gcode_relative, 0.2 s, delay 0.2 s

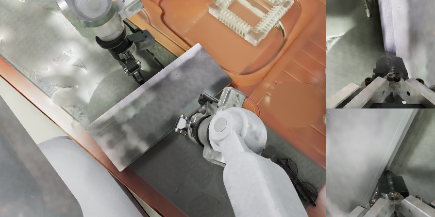R 330 -28 28, -7 42 -90, 50 -77 -40, 0. L 333 116 31, 9 -42 -90, -13 -91 40, 0. Camera 144 -201 969, 19 24 -95, 78 -63 0

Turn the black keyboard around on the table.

T1 G91 G1 X10.2 Y3.7 Z-1.5 A0.7 B-0.3 C6.6 S0.0
T2 G91 G1 X-8.7 Y-3.6 Z1.1 A-0.1 B0.0 C6.8 S0.0
